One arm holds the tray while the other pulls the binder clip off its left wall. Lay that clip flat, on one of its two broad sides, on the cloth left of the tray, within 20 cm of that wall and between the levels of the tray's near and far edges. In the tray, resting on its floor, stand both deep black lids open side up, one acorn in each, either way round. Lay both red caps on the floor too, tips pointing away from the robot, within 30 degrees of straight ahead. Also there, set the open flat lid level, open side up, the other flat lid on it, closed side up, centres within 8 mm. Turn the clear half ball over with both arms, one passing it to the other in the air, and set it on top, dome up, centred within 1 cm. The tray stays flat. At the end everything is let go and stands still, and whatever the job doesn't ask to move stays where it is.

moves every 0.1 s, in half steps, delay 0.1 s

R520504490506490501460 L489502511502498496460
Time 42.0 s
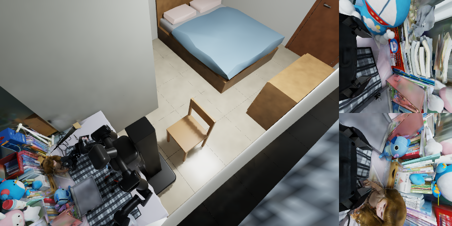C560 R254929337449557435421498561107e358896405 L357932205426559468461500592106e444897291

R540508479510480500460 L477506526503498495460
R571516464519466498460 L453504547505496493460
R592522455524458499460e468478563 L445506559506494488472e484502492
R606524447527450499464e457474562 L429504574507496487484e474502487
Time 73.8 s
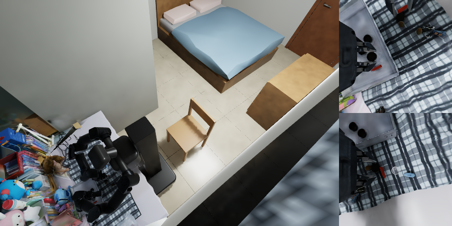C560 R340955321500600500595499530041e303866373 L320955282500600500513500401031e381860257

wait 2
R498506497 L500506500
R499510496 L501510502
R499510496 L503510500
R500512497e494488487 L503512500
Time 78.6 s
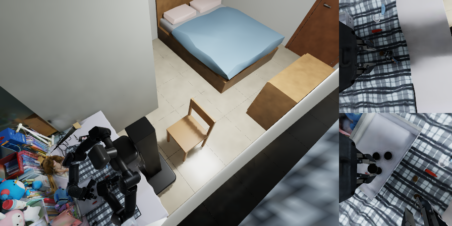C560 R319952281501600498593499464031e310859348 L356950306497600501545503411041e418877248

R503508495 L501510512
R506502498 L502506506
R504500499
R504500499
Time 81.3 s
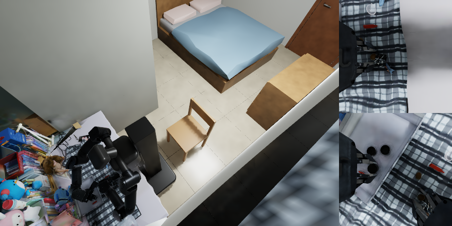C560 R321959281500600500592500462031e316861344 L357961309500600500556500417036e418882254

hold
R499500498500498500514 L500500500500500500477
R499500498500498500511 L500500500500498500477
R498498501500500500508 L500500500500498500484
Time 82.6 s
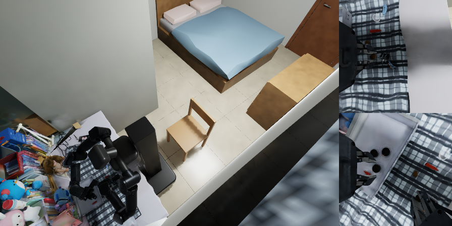C560 R322951283502600493591495458041e309862355 L357953305491599507552510415021e423878248

R501480604476526486500 L477462381518518542490
R508498616484528487500 L443480392510518535490
R514504618491526489500 L413490416502516529490
R528504613501526492500 L386494468495516519490
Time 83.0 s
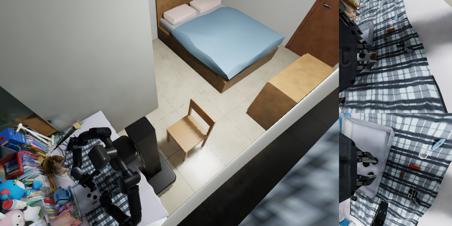C560 R321947302508597477580480444041e301865387 L350947286467592521534533412021e433865236

R540504609509526495500 L378496504487516510490
R559506591516524498500 L377494538482518499490
R569508578521522501500 L385498542477518490490
R572516555522520503500 L398498548477516487490
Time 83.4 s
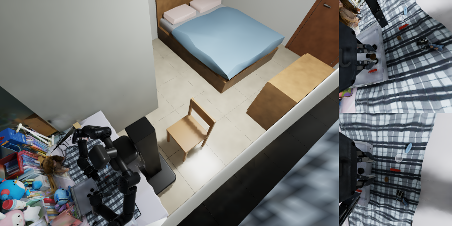C560 R328948321504598483568485428041e304866405 L327947287467593516522525406021e413867241

R569524540521516501500 L410502541476514483490e367494577
R556530522517512502500 L432512530479510483490e390492577
R541532513515510503500e533540487 L444516526484508487490
R525528509508506501500e525528490 L467518510487506490490
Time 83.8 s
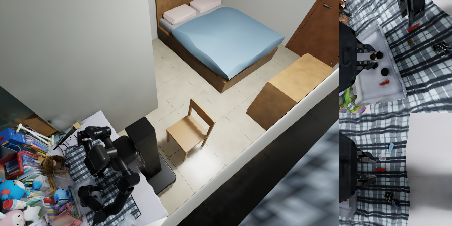C560 R338952328500600497560497420041e309872406 L312949295478597505515508401021e389867255

R515522503504504499500 L479514509489504493490
R504510502 L490508500495502497490
R504504499 L494500499
L498498497
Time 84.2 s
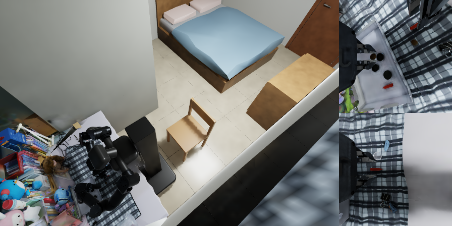C560 R341955329500600500558500418041e312875405 L308952297483599500513503401021e381865262

hold
hold
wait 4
R500504500500498500482 L500504500
R499510498499498498482 L503510500
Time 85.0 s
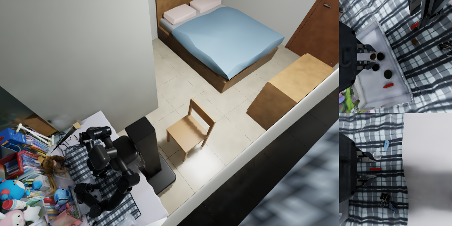C560 R341956329499600500558500418038e312875405 L308952297483598500513502401021e381865262

R499508498499498498487 L504510502
R497508500 L505512503
R498510497 L505516503
R498510497 L505514503
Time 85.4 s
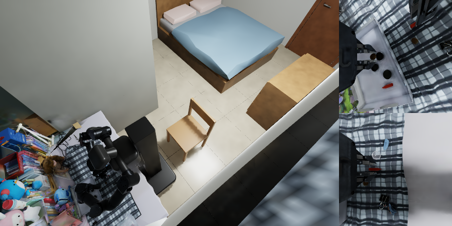C560 R341958329500600500558500419023e312876404 L308953297482598500513502401021e381865262

R499508498 L504514505
R499510498 L502514503
R502510499 L502514503
R502508499 L501512502
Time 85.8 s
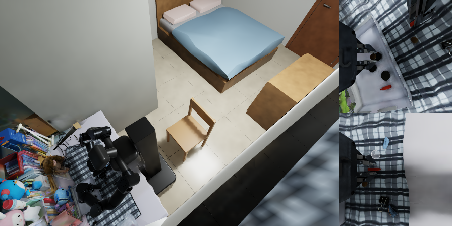C560 R340960329500600500558500419023e312876404 L309956297482598500513502401021e381866263

R502506499 L501510502
R500506500 L501508502
R503506500 L502504503
R503508500 L502502503
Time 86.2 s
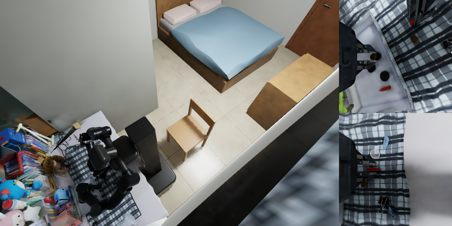C560 R340961329500600500558500419023e313876403 L309957297483598500513502401021e381866264

R502508499
R500506500
R500500500 L500500500
hold
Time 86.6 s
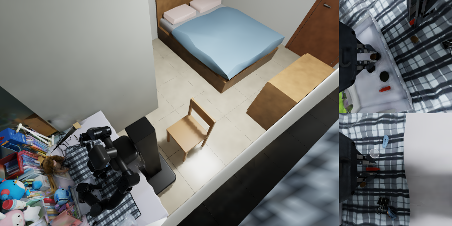C560 R340962328500600500559500419024e313877403 L309957297483598500513502401021e381866264

R500498500
R500496500
hold
R500498500500500500476 L500500500500500500514
R498498501500500500477 L500500500500500500513
R498498501500500500487 L500500500500500500510
R498498501500500500491
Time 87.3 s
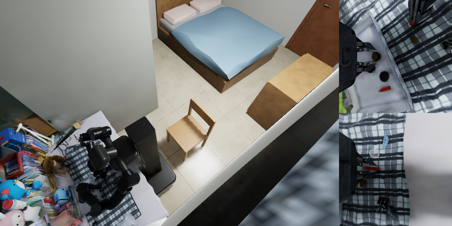C560 R341961329500600500559500419010e313877403 L309957297483598500513502401031e381866264

R500500500500500500491
R500500500500500500491
R493476501500496500491
R484452502497492500491
R464444500486456498491
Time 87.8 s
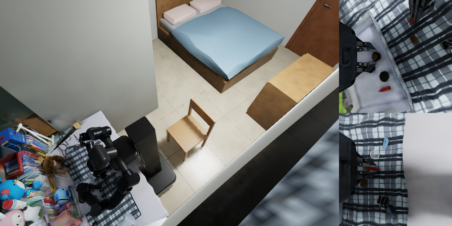C560 R340958329501600500560499420010e311875404 L309957297483598500513502401032e381866264

R453448502479424499491
R427458501477410506491 L507478499499506498500
R422466501475404507491 L514456499498514497500
R416478500477404513491 L547448504495538494500
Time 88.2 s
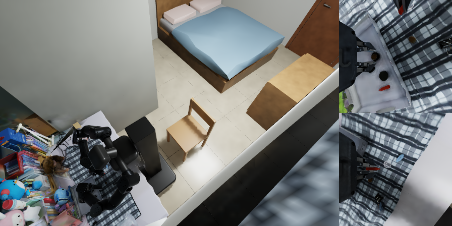C560 R333950329507599486593489464010e302864405 L311955297484599500510502400032e381866262

R422486495480416516491 L580452508493556491500
R452490497487444510491 L558474505495538494500
R459494497491446512491 L562492520495540494500
R468498495496454511491 L545500518496528495500
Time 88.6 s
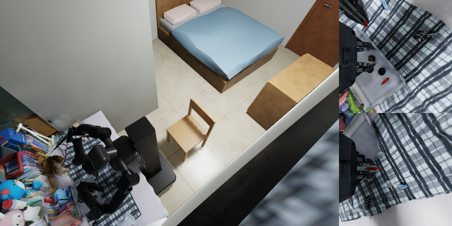C560 R320948328509597477598496519010e297854405 L323948299489599500480498402032e383862256

R461496490493446513491 L565500530497540492500
R467496490493454511491 L545500518496528495500
R460498488497438515491 L545506538498534494500
R448498470496414521491 L551512552498542491500
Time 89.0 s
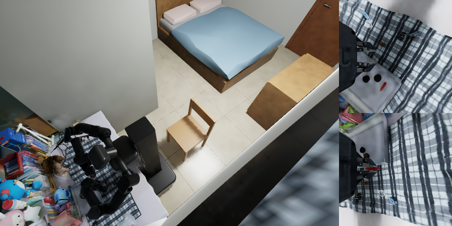C560 R313948326510597476584505554010e293848403 L333948304494600500458498409032e383861256

R442498459501402527491 L547522557498544491500
R443498451505402529491 L532530544498536494500
R453502443508404527491 L517528525499522496500
R457506442513406526491 L511524514499512496500e484494515
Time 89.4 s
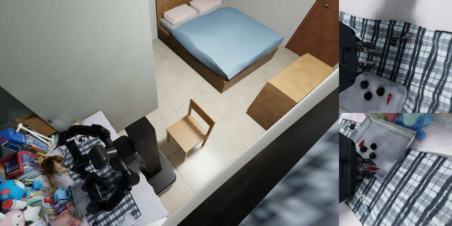C560 R305948317509598483529514595010e290838390 L341953313499600501436500423032e379862261

R465514449515416522491e512426338 L504514502e489490506
R464514454513422520491 L498504497
R469518471512438516491 L498500497
R477522480513450513491
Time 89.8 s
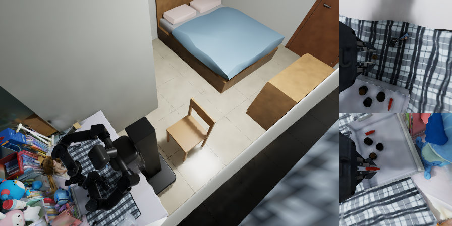C560 R300951308504600494472507596010e292828363 L342955314501600500433500425032e377861263

R487524490509468508491e541492417
R491522492505482506491e532502444
R492514499502494503491
R497506500
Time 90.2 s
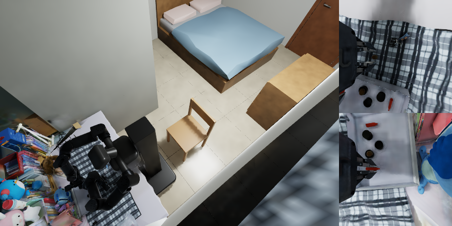C560 R298955306500600500453501589010e298826349 L342955314500600500433500425032e377861263

hold
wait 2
R500506500 L498506501501496502500
R500510500 L497510502501492502500
R500510500 L500512500500494500500
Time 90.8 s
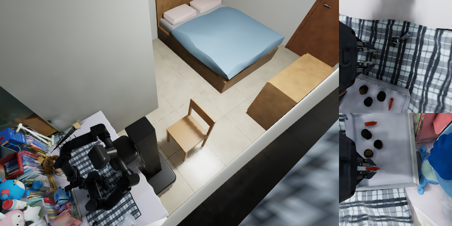C560 R298956306500600500453500589010e299826348 L341956314499600500435500424032e377861263

R501510502e512502480 L498512501500494500500
R500512500501498502491e514502479 L498512501
R497508500 L501512504502496499500
R497508500 L501512504
